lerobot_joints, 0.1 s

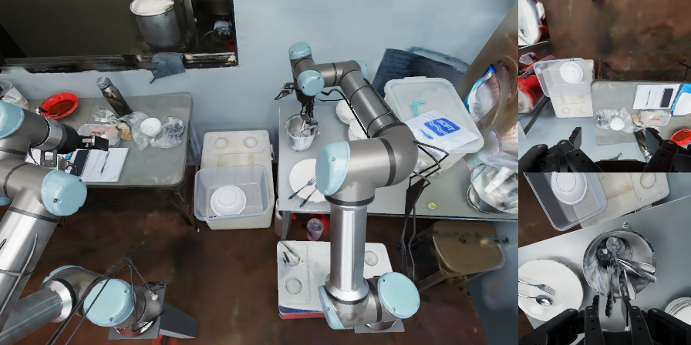R joints 97 -55 63 -92 -103 118, 691 -241 198, -7 -23 -97, 94 -34 1, 34. L joints 72 -125 112 -104 -81 -15, 382 461 424, 48 2 -88, 1 100 3, 88. Camera -133 -27 1054, 55 0 -84, -2 -100 -2
{"right_j1.pos": 96.7, "right_j2.pos": -55.0, "right_j3.pos": 63.1, "right_j4.pos": -92.2, "right_j5.pos": -102.7, "right_j6.pos": 117.8, "right_grip.pos": 39, "left_j1.pos": 72.3, "left_j2.pos": -125.3, "left_j3.pos": 111.8, "left_j4.pos": -103.6, "left_j5.pos": -80.7, "left_j6.pos": -14.8, "left_grip.pos": 100}

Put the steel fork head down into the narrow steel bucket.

{"right_j1.pos": 94.7, "right_j2.pos": -69.9, "right_j3.pos": 84.4, "right_j4.pos": -104.2, "right_j5.pos": -90.3, "right_j6.pos": 146.8, "right_grip.pos": 39, "left_j1.pos": 72.3, "left_j2.pos": -125.3, "left_j3.pos": 111.8, "left_j4.pos": -103.6, "left_j5.pos": -80.7, "left_j6.pos": -14.8, "left_grip.pos": 100}
